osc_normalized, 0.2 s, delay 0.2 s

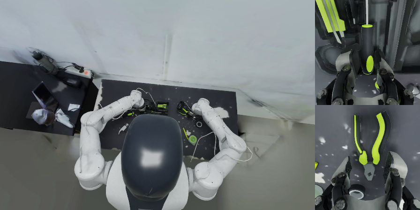R 448 -252 28, 9 22 -97, 92 -40 -1, 64. L 440 90 38, -1 -24 -97, -100 5 0, 23. Camera 67 -24 1252, 33 2 -94, 8 -100 1

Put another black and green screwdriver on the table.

[0.037, 0.207, 0.133, 0.005, 0.005, 0.109, -0.03, 0.003, -0.004, 0.090, 0.000, 0.000, 0.000, 0.85]
